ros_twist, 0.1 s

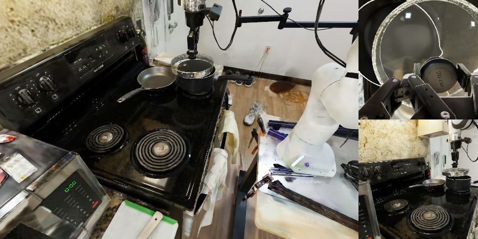R 524 -159 276, -3 -1 -100, -8 100 -1, 52. Camera 332 580 608, 24 -67 -70, -94 -33 0

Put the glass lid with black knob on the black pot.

twist: {linear: {x: 0.001, y: -0.138, z: -0.003}, angular: {x: 0.02, y: -0.01, z: -0.16}}
gripper: {position: 0.012}
